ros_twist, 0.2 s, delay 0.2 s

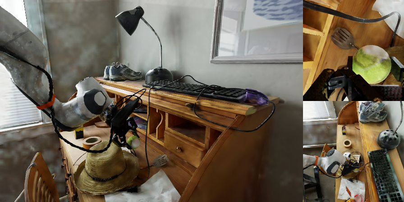R 715 -173 178, 47 -29 -83, -88 -11 -46, 59. Camera 246 -654 524, 76 61 -22, 63 -78 0

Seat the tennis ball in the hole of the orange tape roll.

twist: {linear: {x: 0.008, y: 0.117, z: 0.021}, angular: {x: 0.06, y: 0.10, z: 0.00}}
gripper: {position: 0.040}
